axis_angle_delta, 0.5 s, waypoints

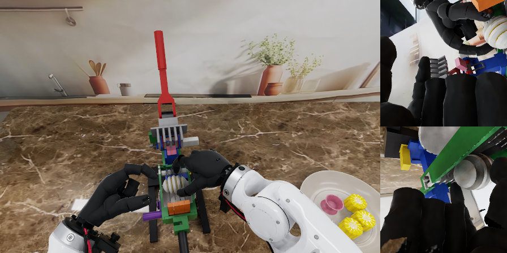R 442 10 123, -18 82 -55, -98 -20 1, 46, tips -7 -117 205, 8 -175 197, -25 -133 94, -8 -135 88, 8 -125 80. L 367 67 228, -3 -90 43, 99 -9 -12, 36, tips -14 125 201, -2 168 193, -23 131 94, -13 128 84, 4 124 76. Camera 160 -10 625, 69 0 -73, 0 -100 0

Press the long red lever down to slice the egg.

right position: 0.6 -3.6 4.3; rotation: -0.77 -0.47 0.44 0.5; gripper: 4.9; thumb: 0.0 0.0 0.0; index: 0.0 0.0 0.0; little: 0.0 0.0 0.0
left position: 0.0 0.0 0.0; rotation: 0.53 0.71 -0.47 0.1; gripper: 3.8; thumb: 0.1 0.0 0.0; index: 0.0 -0.1 0.0
